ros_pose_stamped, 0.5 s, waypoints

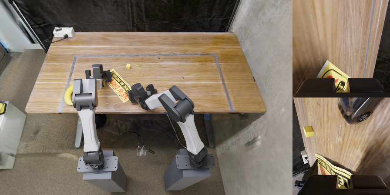R 430 116 15, 75 34 -57, -55 -16 -82, 0. L 587 214 14, 80 -7 -60, 60 -2 80, 0. Camera -195 25 965, 52 -3 -85, -3 -100 2
right_pose: {position: {x: 0.4298, y: 0.1163, z: 0.0149}, orientation: {x: -0.724, y: 0.510, z: -0.235, w: 0.401}}
right_gripper: {position: 0.0000}
left_pose: {position: {x: 0.5866, y: 0.2142, z: 0.0144}, orientation: {x: 0.648, y: 0.615, z: 0.300, w: 0.335}}
left_gripper: {position: 0.0000}

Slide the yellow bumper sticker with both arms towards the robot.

right_pose: {position: {x: 0.3817, y: 0.0535, z: -0.0039}, orientation: {x: -0.737, y: 0.521, z: -0.232, w: 0.362}}
left_pose: {position: {x: 0.5060, y: 0.2085, z: -0.0058}, orientation: {x: 0.658, y: 0.620, z: 0.290, w: 0.314}}
